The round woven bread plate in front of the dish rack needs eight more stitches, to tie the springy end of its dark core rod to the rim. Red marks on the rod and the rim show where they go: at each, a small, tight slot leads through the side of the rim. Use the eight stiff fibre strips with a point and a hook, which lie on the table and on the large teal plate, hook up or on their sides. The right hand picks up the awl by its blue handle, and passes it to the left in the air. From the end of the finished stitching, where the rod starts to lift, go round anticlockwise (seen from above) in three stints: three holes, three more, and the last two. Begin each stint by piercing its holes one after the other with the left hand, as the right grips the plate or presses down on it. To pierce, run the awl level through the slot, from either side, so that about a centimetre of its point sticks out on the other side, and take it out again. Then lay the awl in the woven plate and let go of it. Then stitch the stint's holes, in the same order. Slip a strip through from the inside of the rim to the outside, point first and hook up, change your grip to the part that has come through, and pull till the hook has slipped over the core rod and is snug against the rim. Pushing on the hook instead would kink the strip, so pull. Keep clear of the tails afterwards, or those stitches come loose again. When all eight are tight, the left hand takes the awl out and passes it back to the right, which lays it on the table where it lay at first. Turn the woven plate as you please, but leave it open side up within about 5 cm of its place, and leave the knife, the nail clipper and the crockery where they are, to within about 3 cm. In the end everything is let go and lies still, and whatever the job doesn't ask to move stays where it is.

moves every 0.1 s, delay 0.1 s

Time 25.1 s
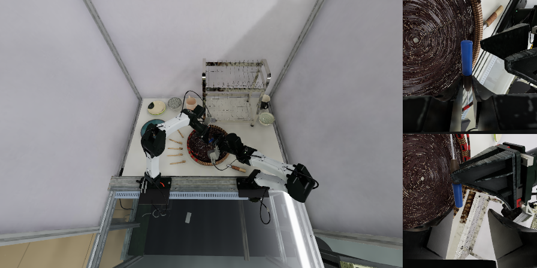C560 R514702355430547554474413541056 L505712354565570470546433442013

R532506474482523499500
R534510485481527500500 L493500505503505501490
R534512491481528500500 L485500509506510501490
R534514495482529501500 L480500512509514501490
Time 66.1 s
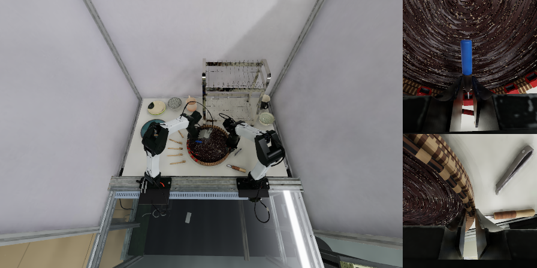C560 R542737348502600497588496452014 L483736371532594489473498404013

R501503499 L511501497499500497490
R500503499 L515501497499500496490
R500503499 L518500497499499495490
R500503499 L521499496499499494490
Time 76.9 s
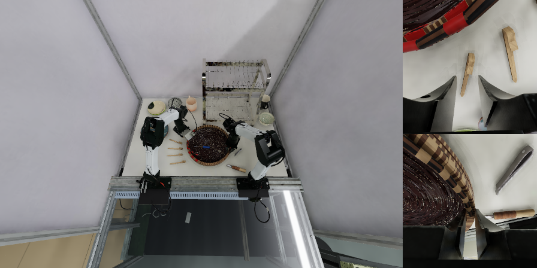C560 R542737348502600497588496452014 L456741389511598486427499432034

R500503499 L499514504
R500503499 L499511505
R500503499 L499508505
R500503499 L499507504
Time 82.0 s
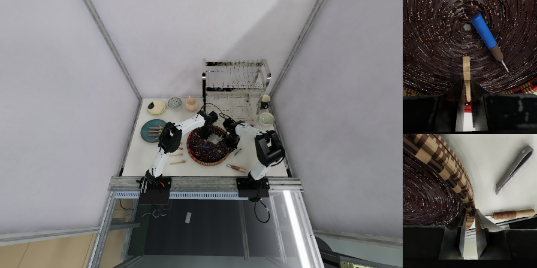C560 R542737348502600497588496452014 L497735374509599488434497425007

R501503499 L505499498499502497494
R500503499 L505499498499502497494
R500503499 L505498498499502497494
R500503499 L505498498499502497494
R500503499 L504498498499502497494
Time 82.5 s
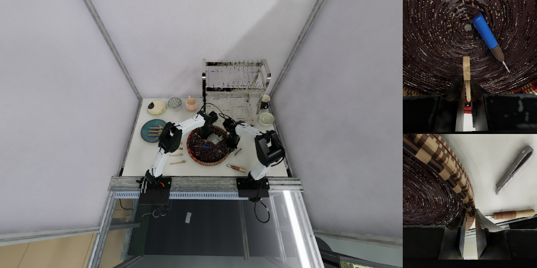C560 R542737348502600497588496452014 L498735374510599487433497425007

R500503499 L503498499
R500503499 L501498499
R501503499 L500497500
R501503499 L500497501
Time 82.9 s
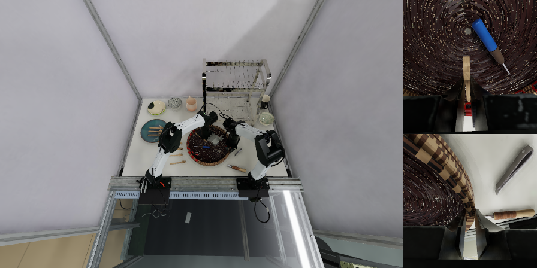C560 R542737348502600497588496452014 L498736373512598486432497427007

R501503499 L500497501
R500503499 L500496501
R500503499 L500496501
R500503499 L500497501
R500503499 L500497501
R500503499 L500497501
R500503499 L500497501
R501503499 L500497501
R501503499 L500497501
R501503499 L500497501
R500503499 L500497501
R500503499 L500497501
R500503499 L500497501
R500503499 L498496502
R500503499 L496495504
R501503499 L493495505501501501494
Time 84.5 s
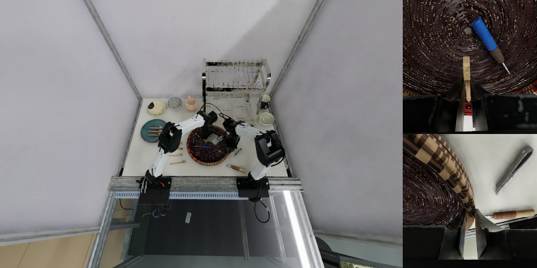C560 R542737348502600497588496452014 L498735374512598486432498426007

R501503499 L494497504
R501503499 L494498503
R500503499 L494499503
R500503499 L493499503
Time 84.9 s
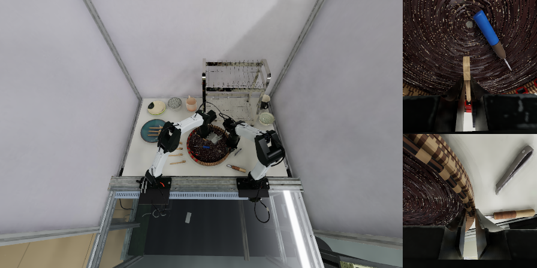C560 R542737348502600497588496452014 L497734375513598487432499426007

R500503499 L493499503
R500503499 L494499502
R500503499 L496499500
R500503499 L497499499
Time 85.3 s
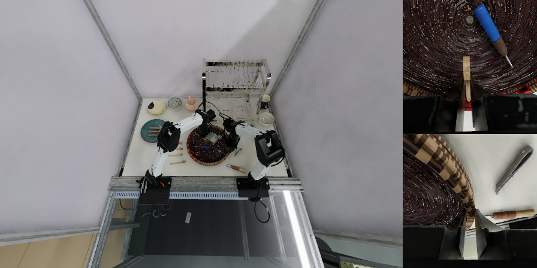C560 R542737348502600497588496452014 L496734376513598487432499426007

R501503499 L497499499
R501503499 L497499499
R501503499 L498499499
R500503499
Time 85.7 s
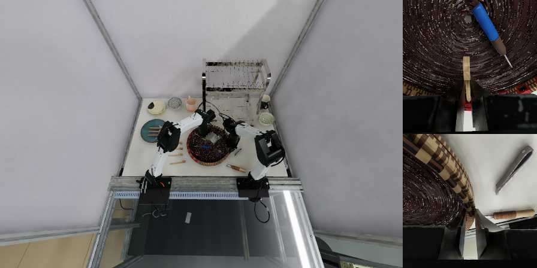C560 R542737348502600497588496452014 L496734376512598486432498427007

R500503499
R500503499
R500503499
R500503499
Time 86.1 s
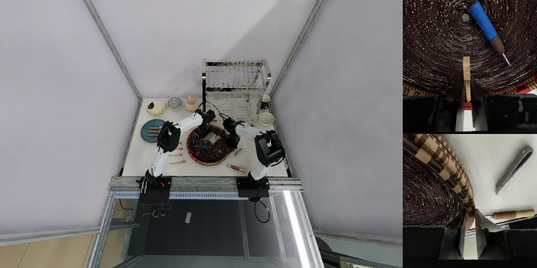C560 R542737348502600497588496452014 L495734376511598486432497427007

R500503499
R501503500 L502499501
R501503499 L502499501
R501503499
R500503499
R500503499
R500503499
R500503499 L499501501
R500503499 L497501503501499501494
R501503499 L495503505502500502494
R501503499 L492504507503500503494
R501503499 L488505510504500505494
R500503499 L485506513505500506494
R500503499 L481506517506500507494
R500503499 L477506520506499507494
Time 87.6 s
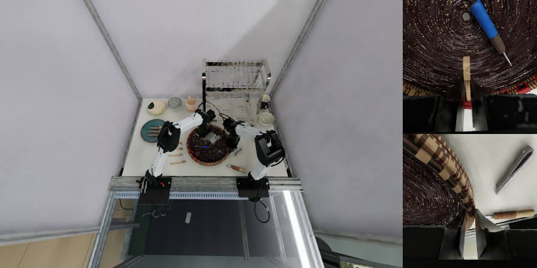C560 R542737348502600497588497452014 L495734376510599487431498427007

R501503499 L477506519506499507494
R501503499 L476506520505499506494
R501503499 L474505521505498506494
R501503498 L472505522504498506494
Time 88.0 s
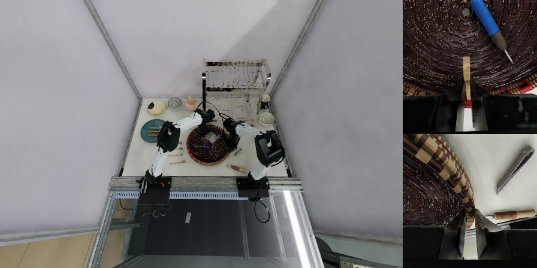C560 R541737348502600497588497452014 L494734378510599488430498428007

R501503498 L474505520504497506494
R501503498 L476505518504498505494
R502503498 L480505515503499504494
R502503498 L482504512502499504494
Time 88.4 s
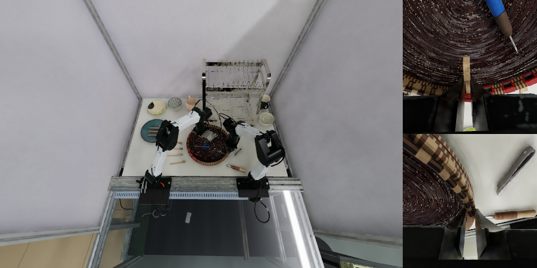C560 R541737348502600497588497452014 L490734382509599490431499427007

R502503498 L483504511502499504494
R502503498 L485504510502499503494
R502503498 L487504508501499503494
R502502498 L489504506501499503494
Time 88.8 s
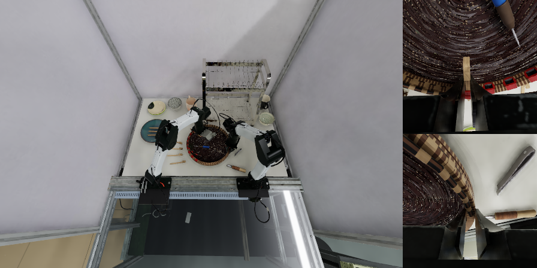C560 R541737348502600497588497452014 L488734384509599490431499427007

R502503498 L490504506501499503494
R502503498 L490504505501499503494
R502503498 L491504505501499503494
R501502498 L492504504501499503494
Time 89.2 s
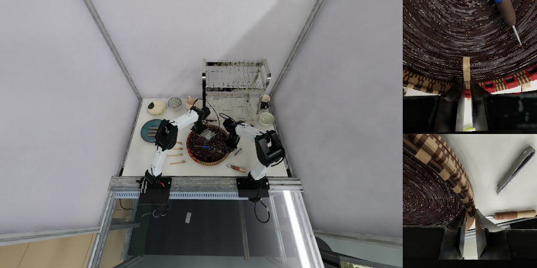C560 R541737348502600497588497452014 L487734384509599491432499427007

R501503498 L494504502
R502503498 L496504500
R502502498 L498504499
R502502498 L499504499
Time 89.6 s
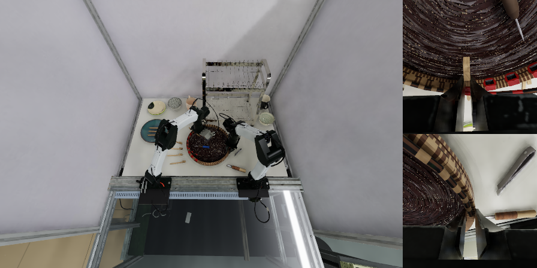C560 R541737348502600498588498452014 L485734386507600492432499427007

R502502498 L500504498
R502502498 L501504497
R502502498 L501504497
R502502498 L502503496
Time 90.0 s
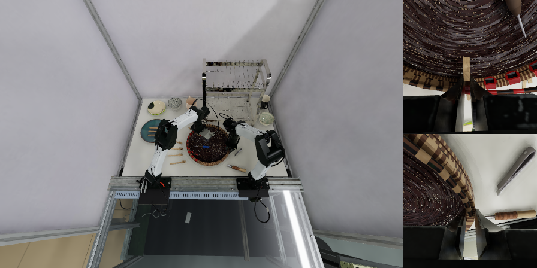C560 R541737348501600498588498452014 L485734386505600494432499427007

R502502498 L503503496
R502502498 L503502496
R502502498 L503502496
R502502498 L503502496
R502502498 L502502496
R502502498 L502502496
R502502498 L502502496
R503502498 L502502497
R503502498 L502501497
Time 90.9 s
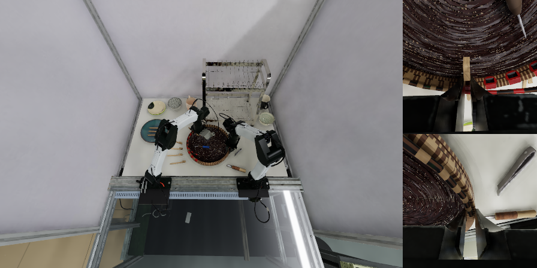C560 R541737348501600498588498452014 L485735386506600493432499427007

R503502498 L501501498
R502502498
R502502498
R502502498
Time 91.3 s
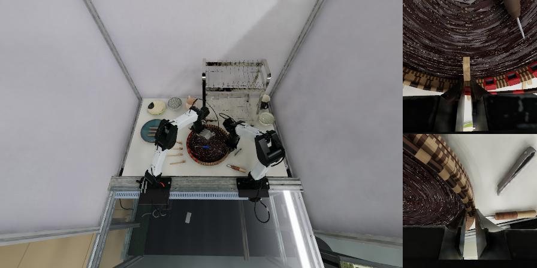C560 R541737348501600498588498452014 L485735386507599492432499427007

R502503498 L499501499500501501523
R502502498 L499501499500501501523
R502503498 L499501499500500501521
R502502498
R503502498
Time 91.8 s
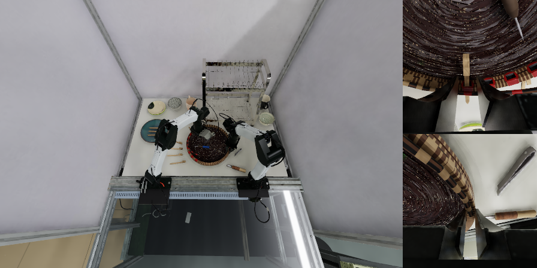C560 R541737348501600498588498452014 L485735385506599492432498427029

R503502498
R503503498
R502503498 L500490502
R502502498 L500479502
R502502498 L499470503
R502502498 L499463507
R502503498 L491469513
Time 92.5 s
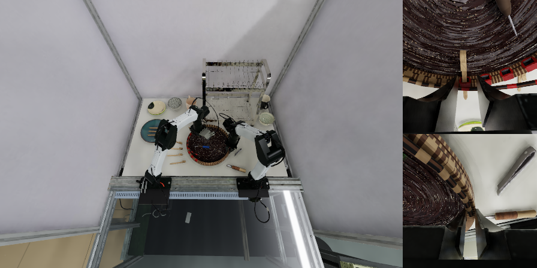C560 R541737348501600498588498452014 L485731385505599491432497427029

R502503498 L483477517
R503502498 L474486522501499500507
R503503498 L470491527502499500507
R502502498 L479494521502500500505
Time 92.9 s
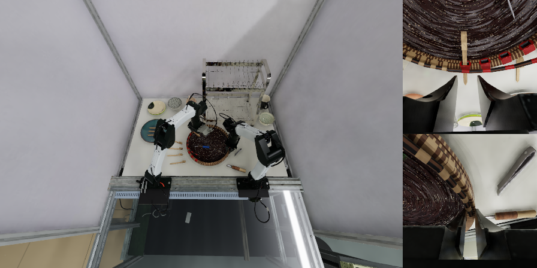C560 R541737348501600498588498452014 L479726390506599491434497425035

R502503497 L488500516
R502503498 L494504513503502500500
R503503498 L497508512503502500500
R503503498 L498512511503501500500
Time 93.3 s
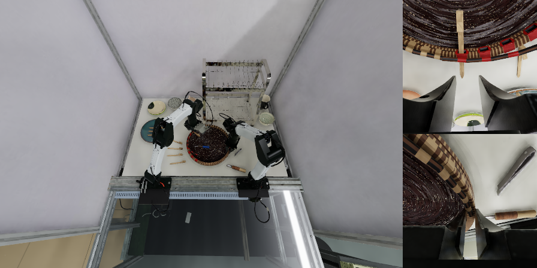C560 R541737348501600498588498452014 L476727392506599490434496425036

R502502498 L498514510503501500500
R502502498 L498514509503500500500
R502503497 L498511510504500500500
R502503498 L499509511504500499500
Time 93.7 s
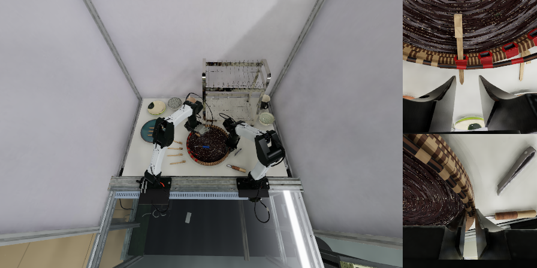C560 R541737348501600498588498452014 L476731391505599489434495425036

R502503498 L499509511504500499500
R503502498 L499509511504500499500
R503503498 L498508510504500500500
R503502498 L498505510504500500500
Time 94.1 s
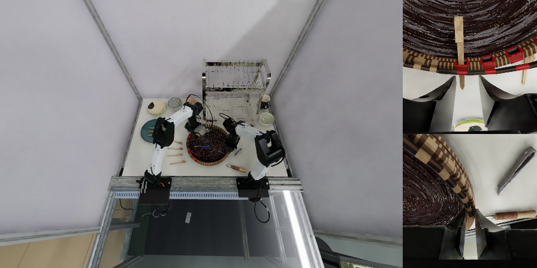C560 R541737348501600498588498452014 L476734392505599490434496425036

R502502498 L498503510504500500500
R502503498 L498501510503500500500
R502503498 L498500509503500500500
R502503498 L498500509
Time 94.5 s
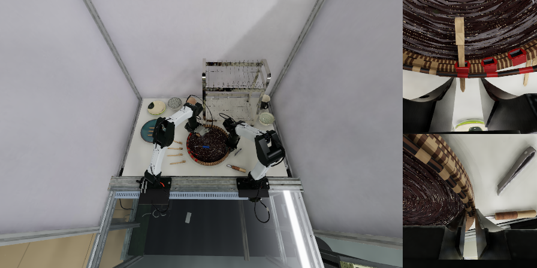C560 R541737348501600498588498452014 L476735392505599490434496425036

R502503498 L498499509503500499500
R502503498 L499499507
R503503498 L500499505
R503502498 L501499502
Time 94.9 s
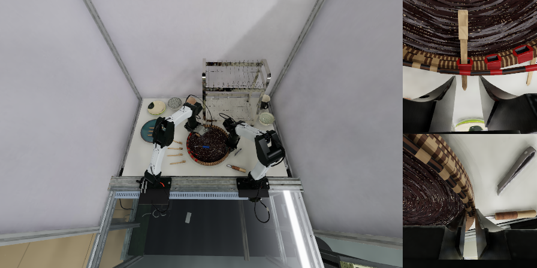C560 R541737348501600498588498452014 L475735394506600492434498425036

R503503498
R502503498
R502503497
R502503498 L501499499
R502502498
R503503498
R503503498
R503503498
R502503498
R502502497
R502503497
R502503498
R503502498
R503503498
R503502498 L501499499500500500465
R502503498 L500499499500500500465
